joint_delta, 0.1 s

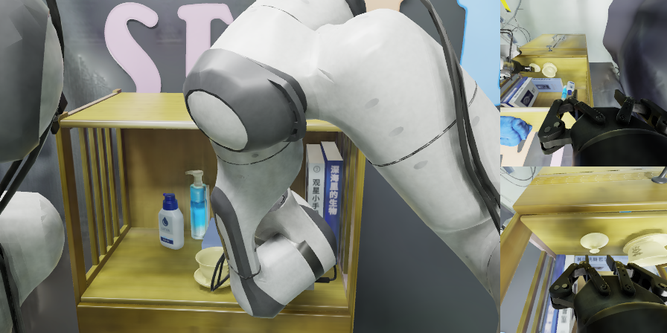R joints -89 -43 131 -145 18 202 40, 515 -44 63, 70 -4 -72, 4 100 -1, 46. L joints 29 -63 -11 -159 -24 121 28, 346 369 388, 46 1 -89, 0 100 1, 88. Camera -426 -48 566, 96 6 -29, 6 -100 0

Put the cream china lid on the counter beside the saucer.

R692616349423517373459499 L500500500500500500500499
